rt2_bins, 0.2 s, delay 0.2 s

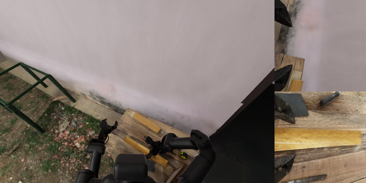R 346 -123 13, 13 40 -90, 88 -47 -8, 79. L 594 237 154, 95 -11 -28, -12 -99 -1, 95. Camera -63 -33 1232, 70 2 -71, 5 -100 2

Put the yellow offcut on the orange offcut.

0 128 128 128 128 127 128 208 128 128 128 128 128 128 0
